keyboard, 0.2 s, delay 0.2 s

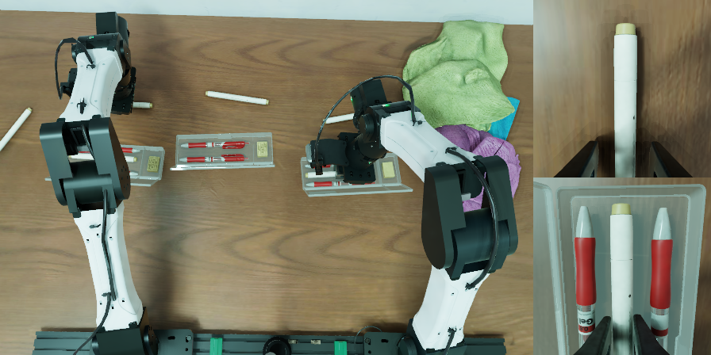R 173 911 319, -26 97 -4, -6 2 100, 12. L -311 912 481, -25 96 11, 5 -10 99, 31. Camera 930, 2 95 32, 100 -2 0

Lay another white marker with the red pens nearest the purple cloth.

R> x12
